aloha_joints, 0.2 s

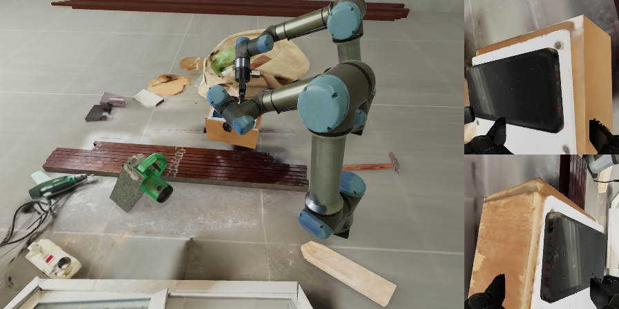R joints 84 -68 96 -91 -47 -37, 528 -49 166, -27 71 -64, -23 60 77, 88. L joints 67 -78 115 -147 -124 -32, 514 77 174, 3 -61 -79, -5 79 -61, 88. Camera 140 1005 970, 27 -64 -72, -92 -39 0
[1.166, -1.359, 2.013, -2.564, -2.168, -0.552, 1.00, 1.468, -1.193, 1.682, -1.583, -0.826, -0.642, 1.00]

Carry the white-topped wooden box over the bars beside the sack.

[1.151, -1.338, 2.007, -2.599, -2.171, -0.565, 1.00, 1.458, -1.184, 1.682, -1.583, -0.827, -0.658, 1.00]
